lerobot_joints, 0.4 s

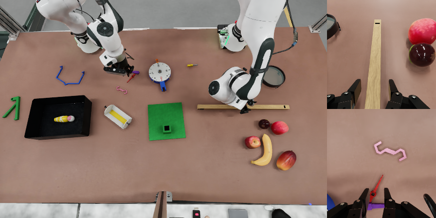R joints 39 -1 6 -154 1 154 55, 284 -227 93, 0 -1 -100, -16 -99 1, 29. L joints -39 30 17 -125 47 124 -148, 486 525 50, 1 77 -64, 100 -2 0, 51. Camera 819 26 939, -33 -2 -94, 0 100 -2
{"right_j1.pos": 39.4, "right_j2.pos": -1.2, "right_j3.pos": 6.2, "right_j4.pos": -153.9, "right_j5.pos": 1.0, "right_j6.pos": 153.6, "right_j7.pos": 55.3, "right_grip.pos": 32, "left_j1.pos": -38.5, "left_j2.pos": 29.8, "left_j3.pos": 17.4, "left_j4.pos": -125.1, "left_j5.pos": 47.2, "left_j6.pos": 123.6, "left_j7.pos": -148.4, "left_grip.pos": 56}

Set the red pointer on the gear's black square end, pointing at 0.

{"right_j1.pos": 41.4, "right_j2.pos": 1.7, "right_j3.pos": 9.4, "right_j4.pos": -155.5, "right_j5.pos": -0.6, "right_j6.pos": 158.6, "right_j7.pos": 95.7, "right_grip.pos": 33, "left_j1.pos": -38.5, "left_j2.pos": 29.8, "left_j3.pos": 17.4, "left_j4.pos": -125.1, "left_j5.pos": 47.2, "left_j6.pos": 123.6, "left_j7.pos": -148.4, "left_grip.pos": 56}
